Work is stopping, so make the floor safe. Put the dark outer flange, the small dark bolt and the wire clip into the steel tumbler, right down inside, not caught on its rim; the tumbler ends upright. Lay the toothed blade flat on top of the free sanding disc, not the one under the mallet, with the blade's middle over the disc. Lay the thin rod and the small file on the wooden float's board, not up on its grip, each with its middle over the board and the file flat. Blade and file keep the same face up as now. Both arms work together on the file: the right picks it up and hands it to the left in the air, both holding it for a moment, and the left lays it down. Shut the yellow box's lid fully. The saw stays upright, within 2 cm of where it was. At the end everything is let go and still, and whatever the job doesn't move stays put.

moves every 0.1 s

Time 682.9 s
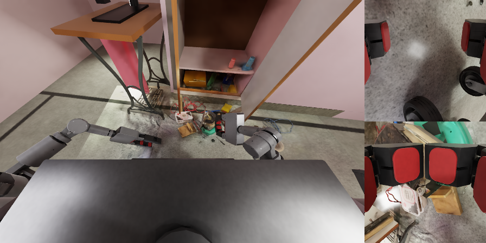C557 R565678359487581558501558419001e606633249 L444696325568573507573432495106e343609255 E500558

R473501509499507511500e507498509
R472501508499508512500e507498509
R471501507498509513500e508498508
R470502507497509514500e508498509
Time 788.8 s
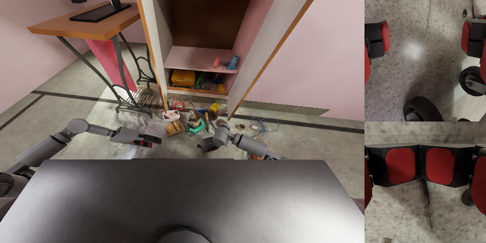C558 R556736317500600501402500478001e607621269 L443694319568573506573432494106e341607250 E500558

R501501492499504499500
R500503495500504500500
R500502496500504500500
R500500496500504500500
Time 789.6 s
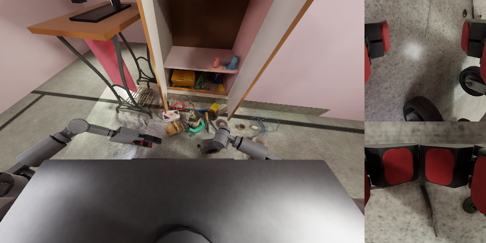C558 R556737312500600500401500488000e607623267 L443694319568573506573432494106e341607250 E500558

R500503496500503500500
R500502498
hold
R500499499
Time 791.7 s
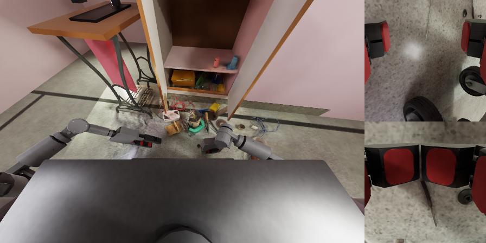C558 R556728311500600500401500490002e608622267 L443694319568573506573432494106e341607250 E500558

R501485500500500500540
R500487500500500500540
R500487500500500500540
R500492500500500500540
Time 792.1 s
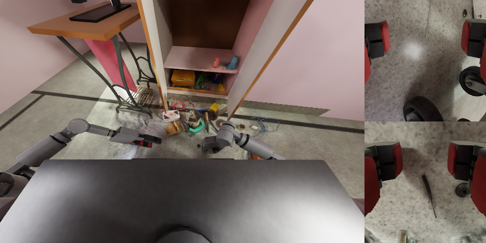C558 R556723311500600500401500490075e608622268 L443694319568573506573432494106e341607250 E500558

R500498500500500500532
R500500500500500500538
R500500500500500500508
hold
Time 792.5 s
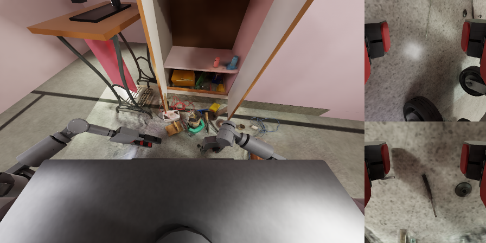C558 R556723311500600500401500490106e609622268 L443694319568573506573432494106e341607250 E500558

hold
B499494500
B499489500
B499485500
B499482500
B499481500
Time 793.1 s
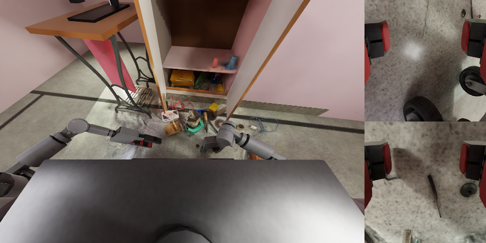C557 R560722316500600500401500489106e612621274 L447693324568573506573432495106e345607254 E500558

B499481500
B498481500
B498481500
B498481500
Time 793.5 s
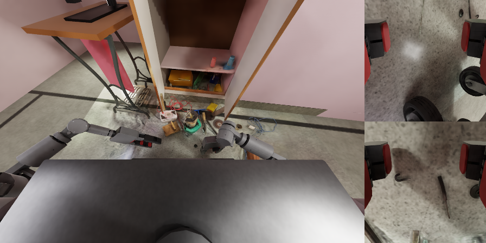C557 R559719316500600500401500489106e611618274 L445691323568573507573432495106e344604252 E500558

B499481500
B499481500
B499481500
B499481500
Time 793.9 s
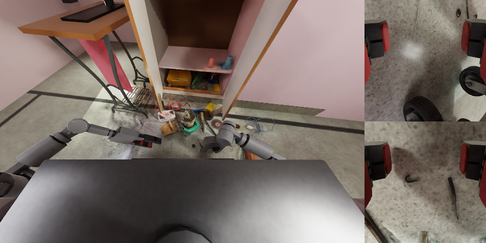C557 R560722315500600500401500489106e612621272 L447694322568573506573432495106e345607252 E500558

B499481500
B499481500
B499481500
B499481500
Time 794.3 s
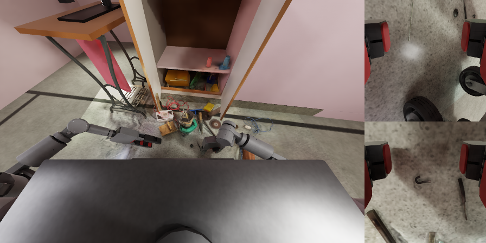C557 R560720315500600500400500491106e611619272 L446692324569573505573432494106e344605255 E500558

B499481500
B499481500
B499481500
B499481500
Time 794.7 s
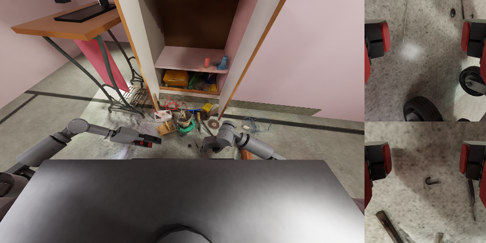C558 R559721313500600500400500490106e611620269 L446693321568573506573432494106e343606251 E500558

B499481500
B499485500
B499490500
B499495500
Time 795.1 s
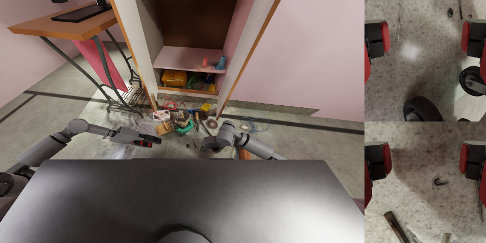C557 R556722313500600500401500490106e608621271 L443694321568573506573432494106e341607251 E500558

hold
hold
hold
R498500500500499500500e500499502
R492500499498497502500e502496507
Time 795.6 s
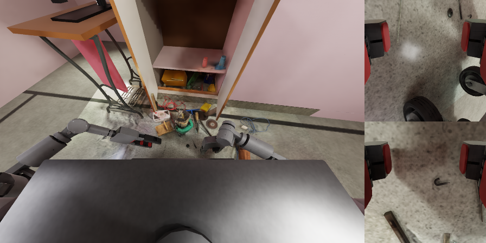C557 R555722313500600500401499489106e609621272 L443694321568573506573432494106e341607251 E500558

R485498497496495505500e504492513
R479495496494494507500e506488517
R474492495493493509500e507485521
R471487497493493511500e509482523
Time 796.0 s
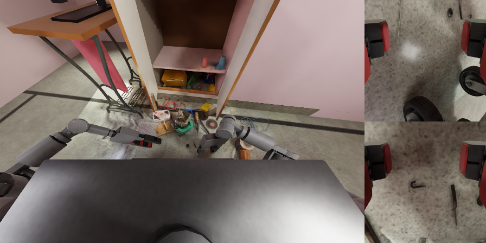C558 R547717313489599490403487481106e611613280 L444692324569573505573432494106e341605255 E500558

R470483497494494511500e509480522
R469480498494496511500e508480521
R471478501494498511500e507480519
R475478504496499510500e507482516
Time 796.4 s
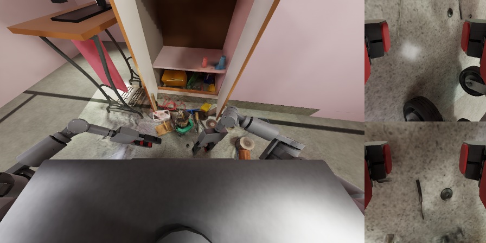C558 R536710313475595482407472478106e614606288 L444692324569573505573432494106e341605255 E500558

R481482504497499508500e506487511
R488489503498499505500e503492507
R495495502e502497503
hold
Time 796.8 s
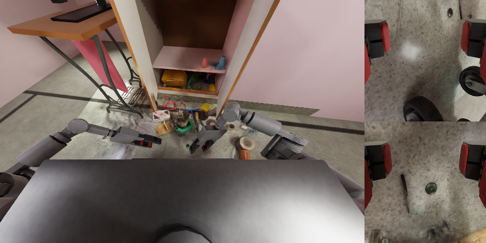C558 R530705314468592479410464478106e616602291 L444692324569573505573432494106e341605255 E500558

hold
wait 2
R491502496499500503500e502503497
R467507489497501512500e503509491
R445510487497503520500e504514485
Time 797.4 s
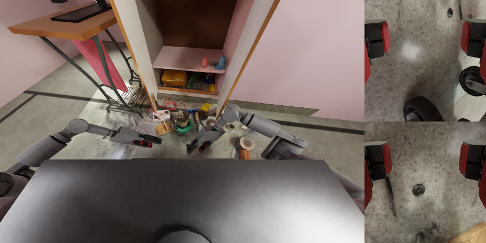C558 R521707312457587478414453479106e616604289 L444692324569573505573432494106e341605255 E500558

R441511493498505523500e504516482
R451508505500507520500e503514484
R470506508500507512500e501510489
R489503505500503505500e500504496
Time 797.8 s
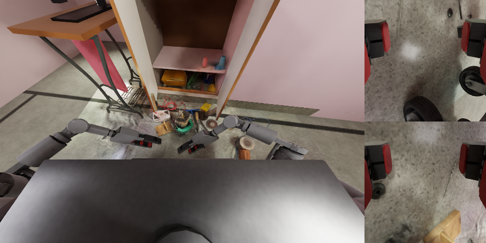C558 R504710313437575482426434486106e617609283 L444692324569573505573432494106e341605255 E500558

R497501501
hold
hold
hold
L503503502499499500500e503502503
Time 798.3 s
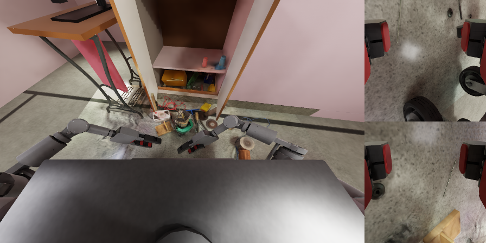C558 R504710313436575482427433486106e617609283 L444692324568573505573432494106e342605256 E500558

L512513508498496500500e511509507
L525524516496493501500e521517512
L539531521495492501500e531523519
L551531525496491501500e539524522
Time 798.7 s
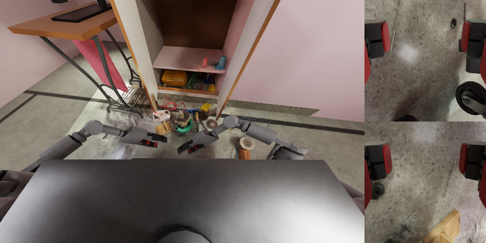C557 R503712311436575481427433485106e617611282 L455705328566574508574433507106e351614258 E500558

L564527527498492501500e545523525
L573520528500494501500e550519527
L580508528503495500500e552514528
L581497526505497499500e550509525
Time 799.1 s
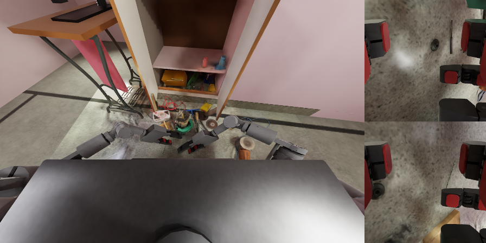C557 R503712311436575481427433485106e617611282 L486712338565575514573434514106e371621268 E500558

L573490522506499499500e545504523
L557488516505500499500e535501517
L535489510504500499500e522500510
L513495504e508500504
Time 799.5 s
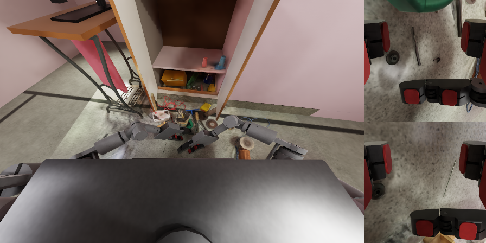C558 R504710313436575482427433486106e617609283 L508705346566572519572431509106e385620278 E500558

L502499501
hold
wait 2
R500502504 L505503500
R498504507 L511505499
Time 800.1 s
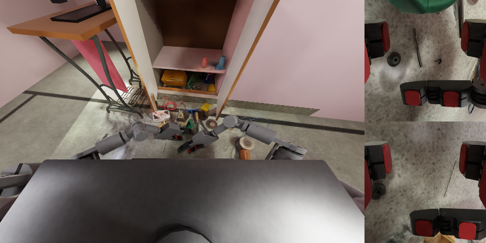C558 R504711314436575482427433486106e616609283 L508707346566573519573432509106e386620278 E500558

R497504508 L513505499
R498504507 L511505499
R498503506 L510503500e517505494
R498503506 L509504500e518505494
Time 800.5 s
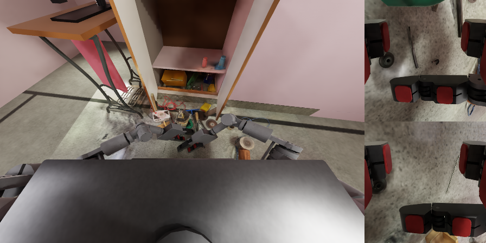C558 R503713317436575482427433486106e613608285 L513708346566573519573432509106e391621277 E500558

R498502505 L509504498499501500500
R498502505500501500500 L507503499
R498502504 L506502500
R498502504 L506502500e510504494
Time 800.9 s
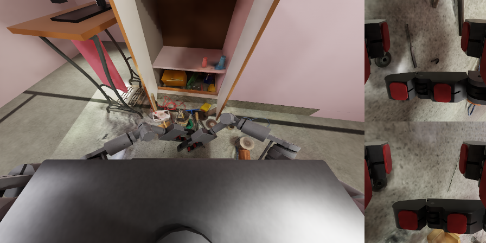C558 R503714319436575482426434486106e611608286 L516710345566573518573432509106e394622277 E500558

R499502502 L505503499e510504493
R500502501 L504503499
R500502500 L502504499
R500502500 L501504499
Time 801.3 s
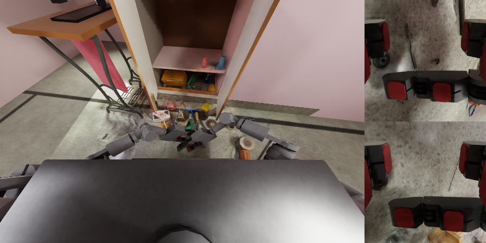C558 R503714319436575482426434486106e610608286 L517711345566573518573432509106e397623275 E500558

R500502501 L502503499
R499502501 L502504499
R499502500 L502504500
R500502500 L503503499
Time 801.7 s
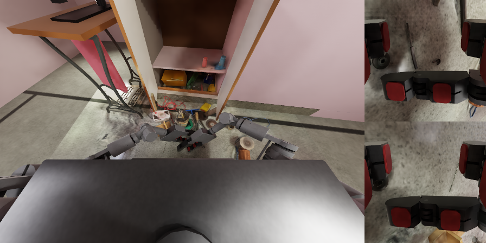C558 R502715319436575482426434486106e609608286 L518713345566573518573432509106e398623275 E500558

R500502500 L503503499
L502502500
R500501500 L501502500
R500502500 L500502500
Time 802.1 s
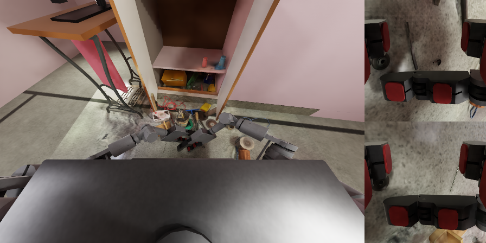C558 R503716320436575482426434486106e609608286 L518714345566573518573432509106e399623275 E500558

R500503500 L500503500
R500503500 L500503500
R500502500 L500502500
hold
